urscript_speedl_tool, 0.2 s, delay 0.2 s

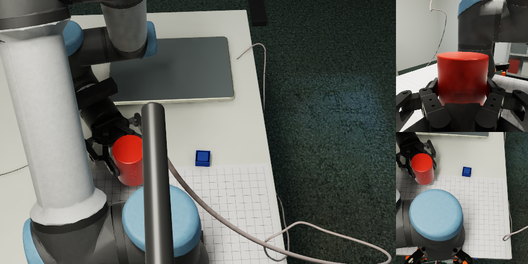R -135 844 537, 55 7 -83, -83 -2 -55, 64. Camera 918, 0 81 59, 100 0 0

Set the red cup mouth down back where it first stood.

speedl(in_tool([-0.023, 0.000, 0.003, 0.00, 0.00, 0.00]), a=5)
rq_move(185)
